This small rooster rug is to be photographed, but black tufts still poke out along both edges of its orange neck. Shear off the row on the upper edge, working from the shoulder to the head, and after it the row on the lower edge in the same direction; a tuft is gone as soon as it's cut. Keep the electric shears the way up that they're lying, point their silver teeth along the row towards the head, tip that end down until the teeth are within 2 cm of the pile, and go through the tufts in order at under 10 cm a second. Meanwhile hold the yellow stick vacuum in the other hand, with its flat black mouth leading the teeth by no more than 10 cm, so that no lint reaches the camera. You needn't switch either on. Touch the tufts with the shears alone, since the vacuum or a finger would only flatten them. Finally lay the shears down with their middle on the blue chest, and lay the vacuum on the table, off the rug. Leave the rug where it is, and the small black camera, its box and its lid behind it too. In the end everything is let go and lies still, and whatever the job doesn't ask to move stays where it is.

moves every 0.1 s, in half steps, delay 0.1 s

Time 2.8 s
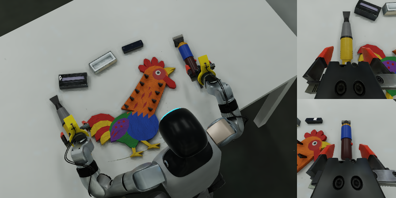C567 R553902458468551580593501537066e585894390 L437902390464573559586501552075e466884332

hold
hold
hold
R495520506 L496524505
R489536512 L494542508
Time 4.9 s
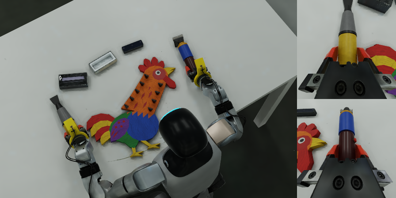C567 R550915462468551580593501537039e583896388 L435915392464572559585500552048e468885329

R500504497500500497462 L501506498498500499460
L503506500
L503506500
R500504497 L501506498
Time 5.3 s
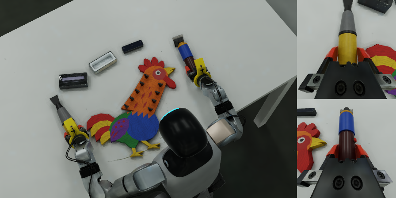C567 R550915462468551580593500537039e583896388 L435915393464572559585500552048e468885329

L501506498
L501506498
L501504498
L501506498
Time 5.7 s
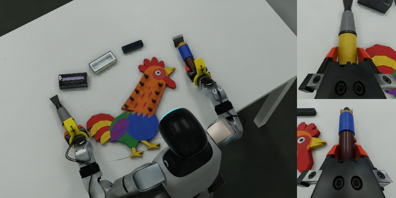C567 R550915462468551580593500537039e584895389 L435915393464572559585500552048e468885328

L501506498
L501506498
L501504498
L502504497
L502504497
L502504497
R500472500 L509474501505506504490
R500444500 L514442505512512507490
R513418499500496503490 L541410518517518510490
R525396503506494505490 L558384535527520514490
R532396511512492507490 L573404543526516512490
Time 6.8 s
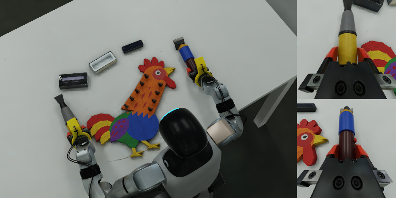C567 R554910459470560574592499538039e585893391 L441907394468569564590500544048e468886329

R528406513514490508490 L575438540517510507490
R529424511511490508490 L576460535511508505490
R519438511511494508490 L553466526509506504490e495494514
R521438513514494508490 L554474525506506505490e491490509
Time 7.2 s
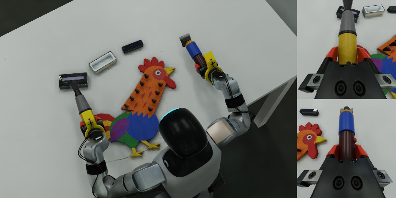C567 R560902459466561572590500543039e591889393 L454902399471566570592500538048e470889334

R523434512514492508490 L560478529508502503490
R533430512514492505490 L585478540510506497490
R524438515514494508490 L559480528507504500490
R522438514514494508490 L557482524504504501490
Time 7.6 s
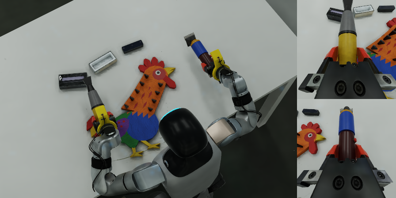C567 R565898458463562569588500547039e596884393 L465901404472565571593501536048e470889338

R525436513512492507490 L563484526
R534426515515492506490 L581482535506506499490e503492544
R521434515514494508490 L557484524506504499490e493484527
R521436515516492509490 L555488520
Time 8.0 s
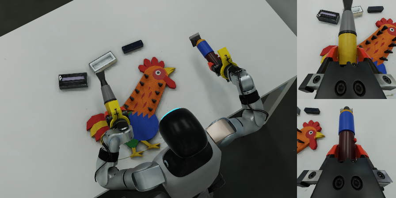C567 R571895457461564566587502550039e601879392 L476900408473564572594502534048e472890345

R524432515515490506490 L566488526504502498490
R534428515516490505490 L580484533504506498490
R523432517518494506490 L552486521e502482538
R510442520521496505490 L550492519
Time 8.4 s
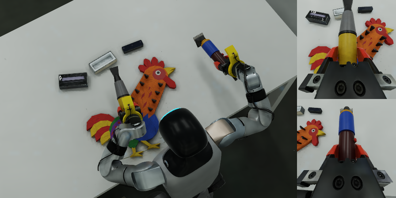C567 R576891456456565563584505554039e604874390 L488899412476565572595501531048e473888352

R500450520519498504490 L561492522502502501490
R497454520519498504490 L578492529
R500454520518500503490 L553498519
R499456519518500503490 L553502519501500496490
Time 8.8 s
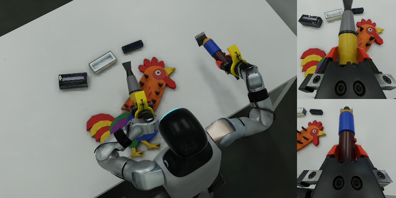C567 R576890456455564563584505554039e605873390 L499898416476564573596503529048e473879362

R499456519518500503490 L562500523
R495464516516498502490 L576490531502502497490
R497476510512498501490 L549492521
R499488504 L545496520500498497490
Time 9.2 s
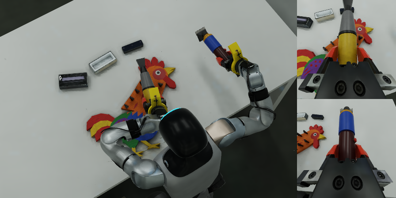C567 R576885458455559567583502555039e605872390 L511899420480565573597502525048e478872371

R500494503 L552490528
L573482536504502498490
L549482528
L544482527
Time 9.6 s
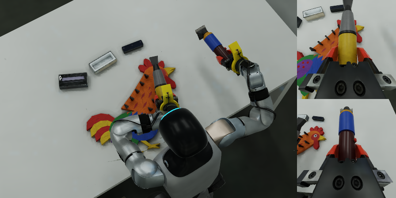C567 R576885458454558568584502555039e605872390 L523900423482566573598502522048e487871377

L554480532504496498490
L573480536
L545482530504498498490
L539494528501496498490
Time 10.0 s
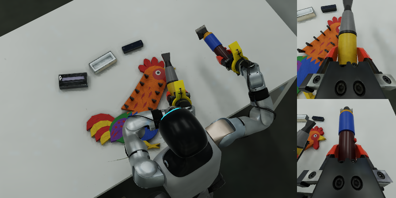C567 R576884458454558568583501555039e605872391 L534900427483566573598502521048e498872380

L549506528500498497490e562516500
L568512530498500496490e580518496
L542502528
L518510526502494501490
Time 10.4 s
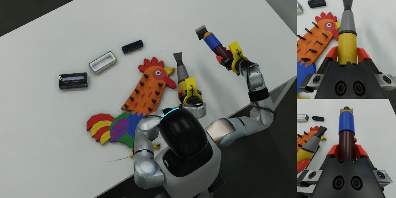C567 R576885458454558568583501555039e605872391 L544904430485570570598501519048e508874380

L514522518498496499490
L523528512
L516522512501498498490e532518486
L512512511501498498490e528518486
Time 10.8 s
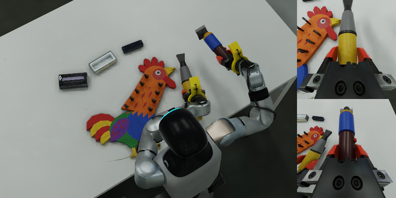C567 R576885458454558568583501555039e605872391 L547910431484572567598502521048e514875379

L506506512
L501500513506498502490
L503502510507500500490
L507502508507502500490
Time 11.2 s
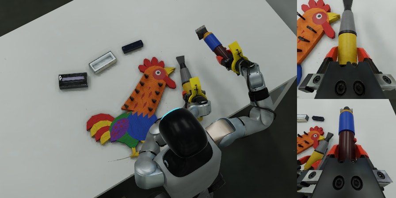C567 R576885458454558568583501555039e605872391 L547914432483574565597502522048e517877377

L508502506507502500490
L507504508506500499490
L506500505
L505498504
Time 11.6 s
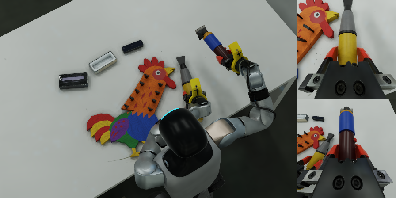C567 R576885458454558568583501555039e605872391 L547915432483573567597502523048e518878377

L505496504
L503496502
L503498502e504506495
L504496501
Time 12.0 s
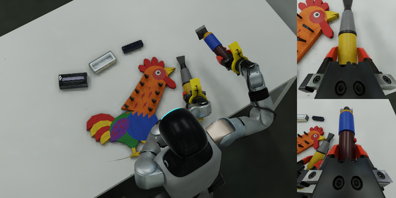C567 R576885458454558568583501555039e605872391 L548915432483572567597502523048e518878377

L503496502
L503496502
L504498501
L504498501
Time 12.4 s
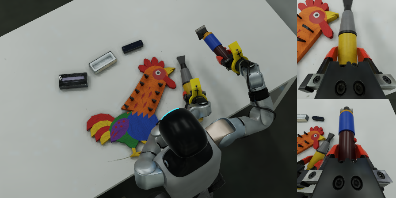C567 R576885458454558568583501555039e605872391 L548915432483572567597502522048e518879376

L504498501
hold
hold
hold
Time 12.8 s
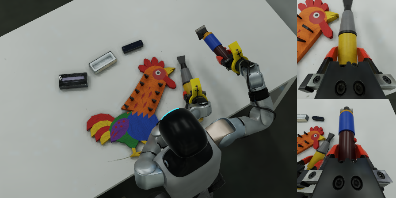C567 R576885458454558568583501555039e605872391 L548915433483572567597502522048e518879376

hold
hold
hold
L500498500502500501520
L500498500502500501520
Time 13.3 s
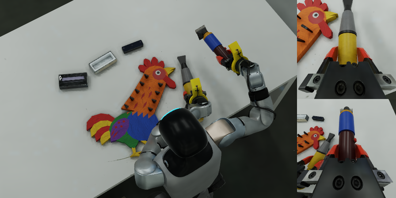C567 R576885458454558568583501555039e605872391 L548915433484572567598501522050e518879376

L498498499500500500516
hold
L496502499
L494504501
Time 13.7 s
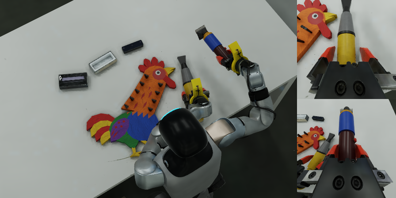C567 R576885458454558568583501555039e605872391 L549914433485572568598501521066e518879376

L496502499
L491474496502504501500
L489442492504508501500
L496448492504510498500
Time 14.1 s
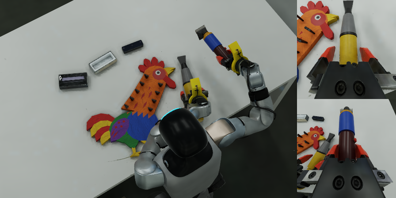C567 R576885458454558568583501555039e605872391 L546911433483570569598503521066e515879377

R489502495 L487452483504510498500
R481502489 L464454478503506500500
R473504486 L453446476506508499500
R458506477498496503490 L450462471505506496500e426492503
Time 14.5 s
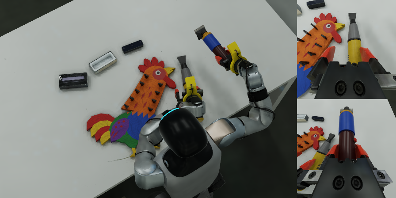C567 R574885457455558568583501555039e603874391 L540903430486568572598503517066e506878378

R447506471 L441478469504502498500e412472505
R437508464499492502490 L434492464502500497500
R456508473497494500490e493510502 L467500471
R454508471498494499490e489512505 L464500474499500494500
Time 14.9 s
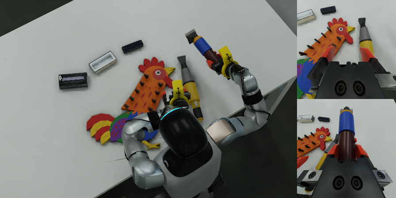C567 R565885453452557567582501557039e599879393 L527900425485567573598503518066e492875377

R439512465497494500490 L451496476501498498500
R419512455499490502490 L430494474503496500500
R438512462497490498490 L455494480
R446518463496492495490e495504504 L457494481505498496500
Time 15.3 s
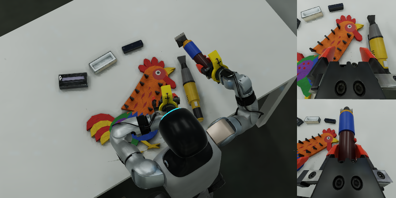C567 R554885449450555567581502559039e595882396 L517900421483566573598503519066e482874373

R438518460496492495490e510490497 L445492480504496498500
R415514450496490502490 L428490477506494499500
R431510459495490506490 L453486486507498498500
R437512461495492504490 L453490486507500498500
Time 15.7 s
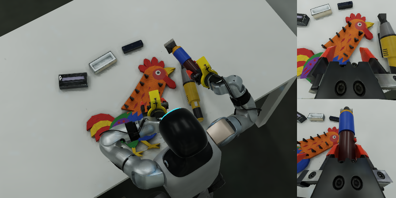C567 R544887443450556565579499561039e594882397 L507901416481566573597503523066e473874366

R433512463497494500490e494490515 L445488484508498499500
R415512453496490502490e485490524 L425488480509496501500
R438514460496490502490 L455486487508500499500
R440516461496492502490 L452488487508498499500
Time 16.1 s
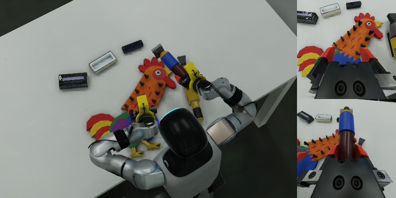C567 R533887438447555565577499563039e591881401 L496901412479565573597503524066e466872356

R435516460497494500490 L443488486508498499500
R420512454497490500490 L423488481507494500500
R442516460497490498490e465500521 L451486489507498500500
R447516461498492496490e463498520 L452488487507500500500
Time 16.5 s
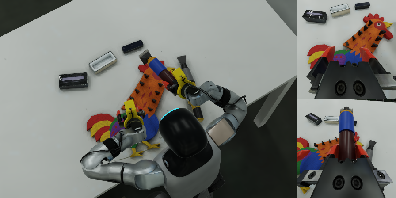C567 R522888433445555562575501566039e583883405 L485901408478564574596502527066e461868345

R440516461500494497490 L443488486507498500500
R420510454500490500490 L422488478508494503500e494474424
R445514467500494497490 L450488491509498501500e498486449
R450512471504496495490 L445486490509498501500
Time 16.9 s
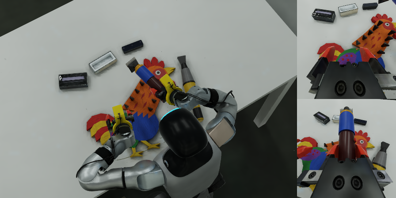C567 R512890427443556560573502568039e574884408 L476901403477563574596501529066e460863334

R440510466505494496490e441504506 L434482489510498503500
R421508455504490498490e426500506 L415486480508494503500
R445508467504492498490 L443486490508496503500
R445510467504492498490 L441486489508496503500
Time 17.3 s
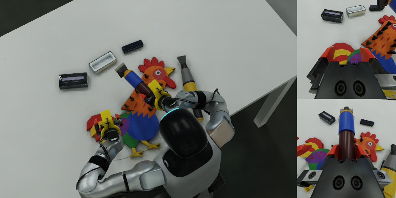C567 R501891421442556559572502569039e564885408 L465901400476562575595501530066e461859325

R436506466506492499490 L432488485508496503500
R420504454504490501490 L412488478508492506500
R442504465506492499490 L435486487508496503500
R446506468507494498490 L435488484506496505500
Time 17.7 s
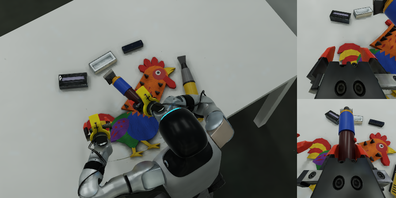C567 R491893416441556557571502571039e554885406 L455900397475560576595500532066e462855321

R436506463506492499490 L427490478506494505500
R419506451504488501490 L411490472506492505500
R440502461506490499490 L433488480506494505500
R447510464505492496490 L431488482504494505500
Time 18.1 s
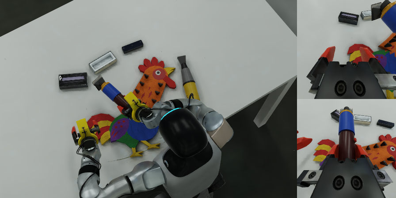C567 R481895412440557557570501572039e545885402 L444900393473558577594499534066e463852318

R440518456504490498490 L423488476504494505500
R430526446502488497490 L409488468505492506500
R447516457504490498490 L429488475504494505500
R460520466504492498490 L456486485502496507500
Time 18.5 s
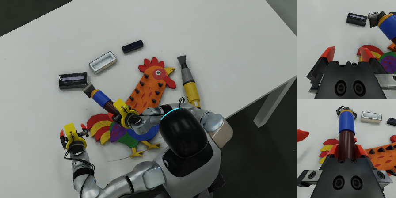C567 R472900406441559554568501573039e539884398 L434901389472556578593498535066e464852318

R466522468502492497490 L478488493501496506500
R466524462502490497490 L485488497501498506500
R468518462502490497490 L485488497502496504500
R475508469504492501490 L485488497
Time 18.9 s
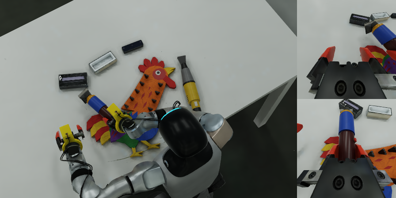C567 R469906404443562554569500572039e536884395 L433901389472556578594498535066e464852318

R482504474504492501490 L485488497502496504500
R486502475506490502490 L488488499
R486506472504490501490 L493490500
R486506472503490502490 L496494499
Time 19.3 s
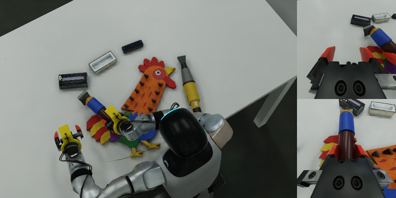C567 R468908404444562555569499572039e535884394 L432899389470556577593500537066e464852318

R487508473503490502490 L497498500
R487506473503490502490
R487502473504490501490
R487496473506490502490
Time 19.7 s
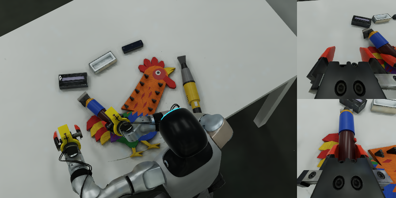C567 R468911405444563555569499572039e535885393 L431899389469555577593500537066e464852318

R488492472503490502490
R488490472503490502490
R488490472503490502490
R488490472503490502490
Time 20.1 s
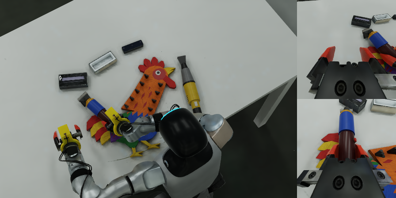C567 R467911404444562555569499572039e535885393 L431899389469555577593500537066e464852318

R489490477503490502490
R495494486
R498496493
R498496496
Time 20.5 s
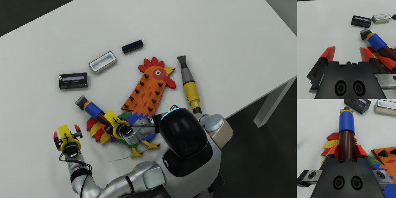C567 R466910401441561553566499575039e535885392 L431899389469555577593500537066e464852318

R500500500
hold
R500504500
R500510500
R499508502500502500522
R500508503498502499522
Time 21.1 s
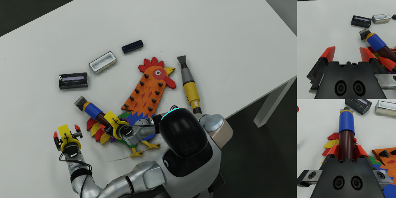C567 R466911401440560553566499575041e534885392 L431899389469555577593500537066e464852318

R502506501498502499518
R508516503498502493500
R508516503498502493500
R508516503498502493500
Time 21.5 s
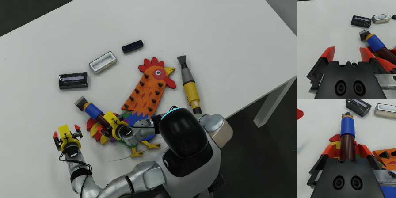C567 R465910401440559554566499575059e534885392 L431899389469555577593500537066e464852318

R506512502
R506480499
R504448501
R501450498
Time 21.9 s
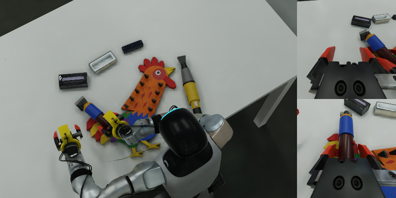C567 R466907401441560554567498575059e534884393 L431899389469555577593500537066e464852318

R521456508499502502505
R542456521499506502505
R548450523500506503500
R554468525500506503500 L512500504500496500500
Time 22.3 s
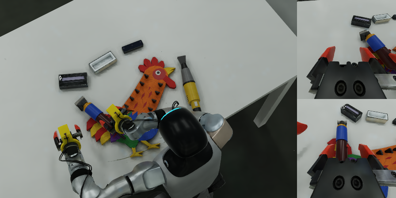C567 R471898405442559556569498572064e537884396 L431899389469555577593500537066e464852318

R564488532500508503500 L524502508500492500500
R571496535500510503500e556532511 L536502512500490500500
R547494520500506503500e536524502 L526502509500492500500
R546492521502504504500 L527502507500492500500
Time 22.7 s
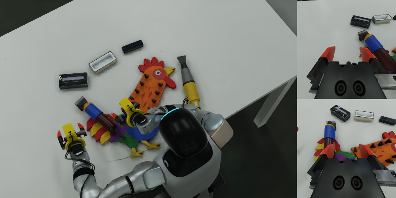C567 R482898410445559559573499569064e545887400 L436900390465555576591501541066e464852318

R558494535505508504500 L529502508498490499500
R572498540505510504500 L538502513500488497500
R546494521502506504500 L529504508500492497500
R546494521502506504500 L529506508500492497500
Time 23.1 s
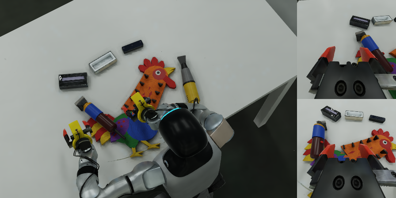C567 R493897416448556564577498564064e554890401 L440900392461556573588501547066e463853319

R556498529500508503500 L530504510500490500500
R572502538500510503500 L538506513498488499500
R548498523500506503500e544510495 L527502507498492499500
R549498518500506503505e543508492 L527502507498492499500
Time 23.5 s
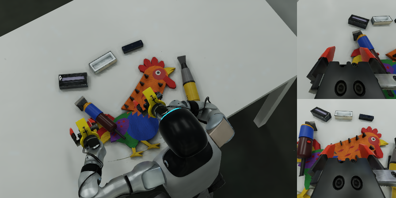C567 R504898422452555568581498559064e563891402 L445900394456555571585501552066e462856321

R558500522499510502505 L530504507498490499500
R575500533500514500500 L539506511500490497500
R550498519499508502500 L528504506500492500500
R553500516496510502500 L527504507500492500500
